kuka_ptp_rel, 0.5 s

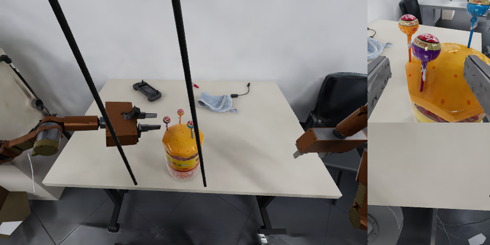R joints 127 -74 -66 -116 23 141 4, 489 -456 148, 19 0 -98, 2 -100 0, 84. L joints 46 59 -44 -116 -52 29 -5, 539 96 269, 30 -92 -26, -95 -31 0, 47. Base. Camera 121 0 679, 71 0 -71, 0 -100 0

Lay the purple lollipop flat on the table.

L: PTP_REL {A1 -1.85, A2 3.88, A3 0.92, A4 2.88, A5 2.15, A6 1.10, A7 -0.91}
L: GRIP(46.3)
